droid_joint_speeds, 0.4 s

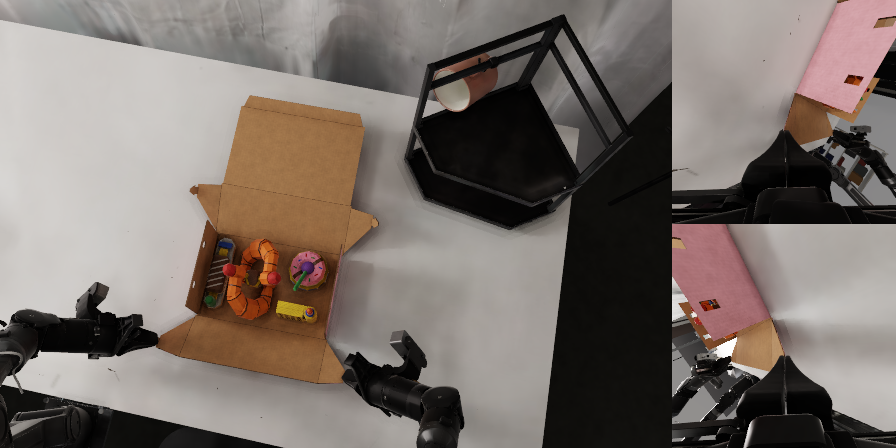R joints -8 82 -22 60 54 -32, 191 -176 60, 13 67 -73, -38 -65 -66, 3. L joints 18 82 -18 -62 56 39, 180 195 60, 19 -68 -71, 42 -60 68, 2. Camera 122 -165 1272, 27 6 -96, 21 -98 0

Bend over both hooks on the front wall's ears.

[0.53, -0.16, -0.27, -0.63, -0.22, 0.79, 1.00, -0.59, -0.24, -0.26, 0.54, -0.26, -0.81, 1.00]
